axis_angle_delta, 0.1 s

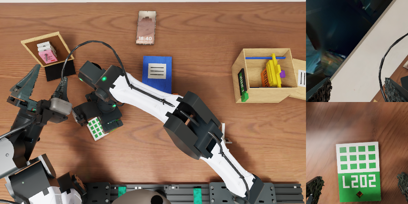R 235 197 58, -23 35 -91, 86 51 -2, 93. L 243 243 378, 92 -35 16, -10 -63 -77, 60. Camera 3 20 883, 34 0 -94, 0 -100 0

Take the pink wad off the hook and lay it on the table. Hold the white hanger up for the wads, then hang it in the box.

right position: -0.2 -1.8 3.2; rotation: 0.52 -0.22 -0.82 6.8; gripper: 5.0
left position: 1.6 1.5 -2.4; rotation: -0.76 0.24 0.61 8.9; gripper: 5.9
